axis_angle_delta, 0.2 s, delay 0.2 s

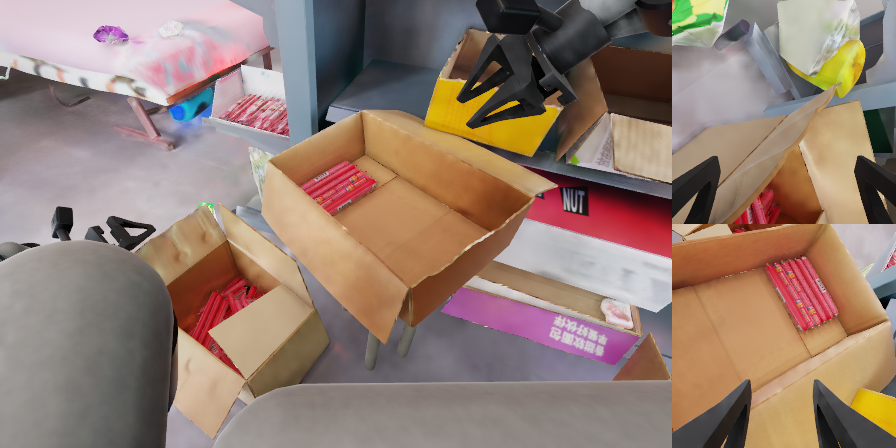R 452 -113 665, 19 60 -78, 93 13 33, 39. L 487 439 371, 78 -39 -49, 18 -61 77, 86. Base. Camera 64 58 864, 69 0 -72, -1 -100 0

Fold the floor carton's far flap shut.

right gripper: 4.0
left position: -2.4 -4.2 1.0; rotation: 0.48 0.75 -0.46 6.6; gripper: 8.6
base: 0.0 0.0 0.0
